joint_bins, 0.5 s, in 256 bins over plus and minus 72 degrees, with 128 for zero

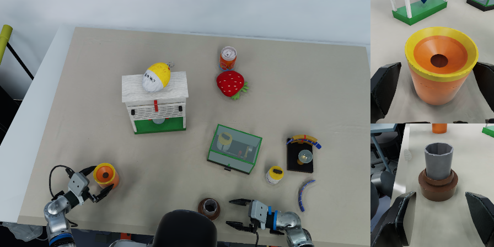R joints 2 -67 25 -6 43 -21 61, 162 -121 53, 15 94 -31, 99 -16 -1, 61. L joints 19 50 31 16 -37 -8 -65, 243 291 53, 73 -60 -34, -63 -78 1, 81. Camera -34 12 1058, 44 3 -90, 7 -100 1

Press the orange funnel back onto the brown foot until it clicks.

128 128 128 128 128 128 128 191 128 128 128 128 128 128 128 187
